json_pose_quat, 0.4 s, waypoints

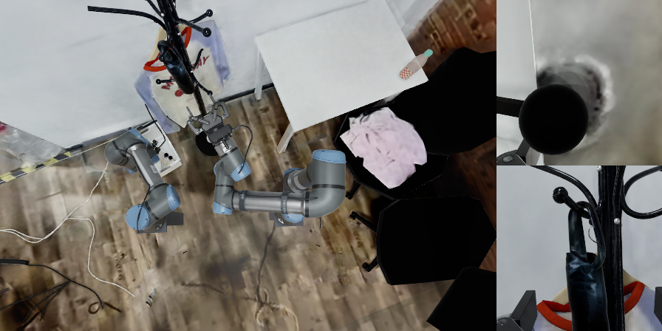R 390 22 1253, 84 48 26, 49 -87 0, 88. L 552 573 46, 11 8 -99, -79 62 -4, 88. Camera -42 -119 2160, 20 -3 -98, -5 -100 2
{"right": {"position": [0.390, 0.022, 1.253], "rotation": [0.201, -0.588, -0.155, -0.768], "gripper": 0.088}, "left": {"position": [0.552, 0.573, 0.046], "rotation": [0.067, -0.437, 0.897, 0.012], "gripper": 0.088}}

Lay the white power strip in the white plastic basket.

{"left": {"position": [0.536, 0.560, 0.189], "rotation": [0.063, -0.431, 0.900, 0.012]}}
